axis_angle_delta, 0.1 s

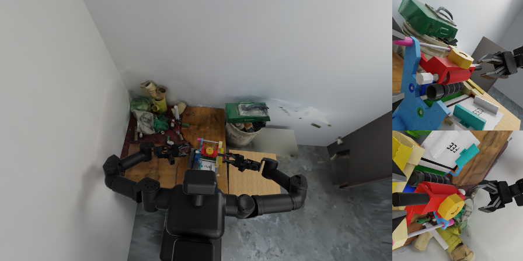R 353 -193 222, 34 88 -33, 78 -7 62, 35. L 381 96 226, 30 -91 -28, -57 6 -82, 63. Camera -85 14 1424, 47 2 -88, 9 -100 2

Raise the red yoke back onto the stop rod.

right position: 0.5 0.8 0.1; rotation: 0.27 -0.95 -0.12 1.3; gripper: 3.6
left position: 0.0 0.0 0.0; gripper: 6.4
